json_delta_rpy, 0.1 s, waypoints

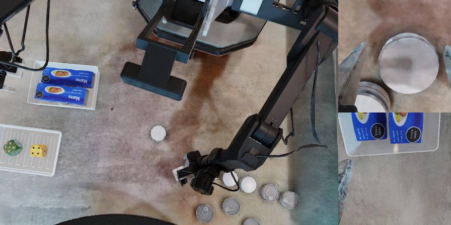R 327 -523 204, -5 29 -95, 99 17 0, 93. L 436 153 30, 23 -26 -94, -76 -65 0, 78. Camera 434 66 1144, -16 -5 -99, -32 95 0

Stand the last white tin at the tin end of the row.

{"right": {"position": {"x": -0.1, "y": 0.3, "z": -0.2}, "rotation": {"roll": 0.3, "pitch": 0.4, "yaw": -0.3}}, "left": {"position": {"x": -3.3, "y": 3.9, "z": -2.2}, "rotation": {"roll": 0.5, "pitch": 0.6, "yaw": 0.1}, "grip": 0.79}}
